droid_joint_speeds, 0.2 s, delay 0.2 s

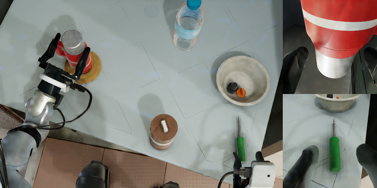R joints -49 -96 127 -16 76 -56 -18, 242 -263 52, 90 12 -41, 13 -99 0, 43. L joints -48 42 -91 46 72 61 18, 430 189 142, 92 -31 24, 32 95 -2, 69. Camera 87 -28 937, 30 4 -95, 15 -99 0

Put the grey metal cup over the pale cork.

[0.00, 0.00, 0.00, 0.00, 0.00, 0.00, 0.00, 0.37, 0.30, 0.42, -0.16, -0.61, 0.26, 0.43, -0.26, 0.00]
